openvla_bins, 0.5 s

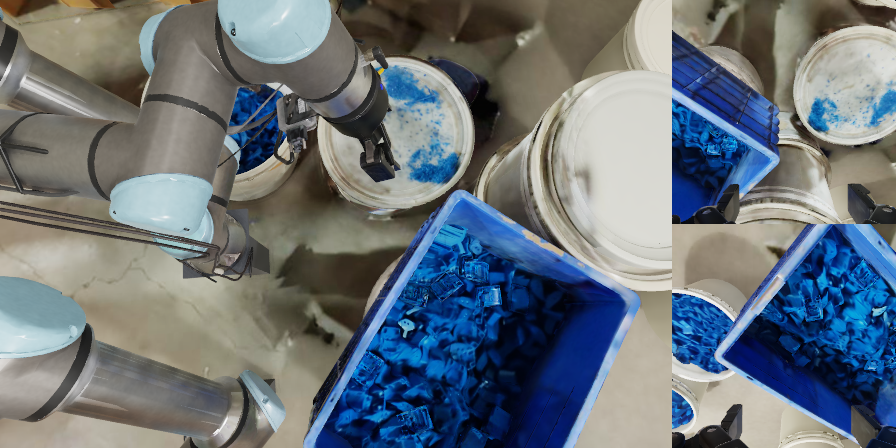R 120 431 429, 49 12 87, -11 -97 19, 87. L 79 -125 561, 43 13 89, -11 -97 20, 88. Camera 1434, 0 -19 -98

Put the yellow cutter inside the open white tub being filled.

128 128 128 128 128 128 254 191 71 200 129 102 99 255
